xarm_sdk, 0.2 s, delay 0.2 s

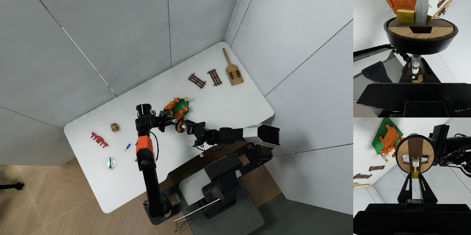R 323 -15 243, 78 30 -55, 11 81 58, 14. L 371 36 175, -23 -85 -47, 65 -49 57, 20. Camera 119 148 1462, 20 -10 -98, -46 -89 0
right.set_servo_cartesian([323.4, -14.7, 243.2, 133.6, 36.5, 140.6])
right.set_gripper_position(124)
left.set_servo_cartesian([371.1, 36.3, 174.7, 129.4, 42.1, 13.7])
left.set_gripper_position(176)

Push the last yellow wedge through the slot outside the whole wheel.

right.set_servo_cartesian([314.7, -9.2, 237.6, 133.8, 36.5, 141.1])
right.set_gripper_position(0)
left.set_servo_cartesian([371.5, 35.8, 175.5, 129.2, 41.8, 13.5])
left.set_gripper_position(0)
